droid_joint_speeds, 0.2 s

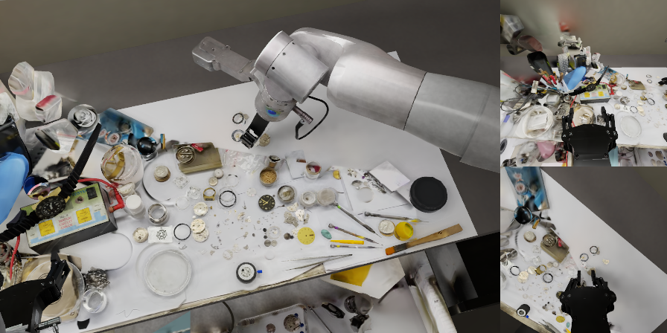R joints 68 15 -75 -54 98 68 -29, 561 -89 44, 19 11 -98, 44 -90 -1, 27. L joints 10 39 -10 -124 -50 58 12, 460 311 159, 81 -10 -58, -14 -99 -3, 70. Camera 194 105 847, 36 -18 -92, -45 -90 0

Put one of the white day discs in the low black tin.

[0.11, -0.13, -0.29, 0.20, -0.50, -0.05, 0.72, 0.63, 0.00, 0.00, 0.00, 0.00, 0.00, 0.00, 0.00, 0.00]
